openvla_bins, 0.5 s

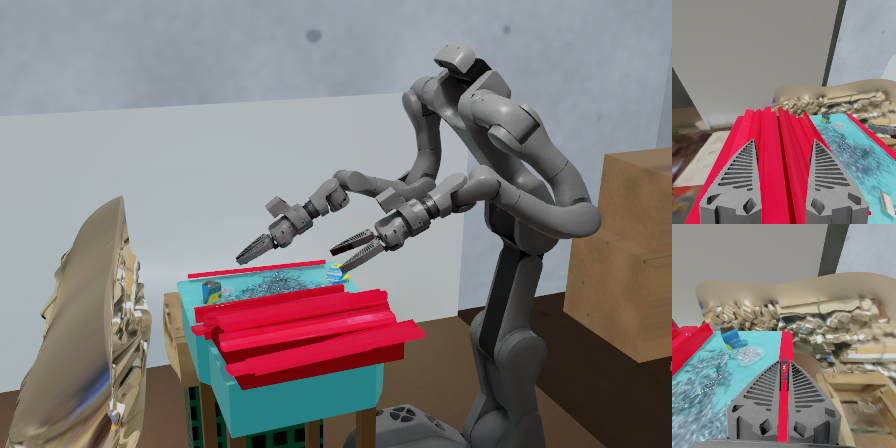R -281 104 2074, -81 58 -4, -28 -32 90, 13. L 10 87 1711, -87 49 -3, -21 -33 92, 99. Camera 865, 0 -94 -34

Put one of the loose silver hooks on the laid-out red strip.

126 135 132 128 128 128 0 128 128 128 128 128 128 212
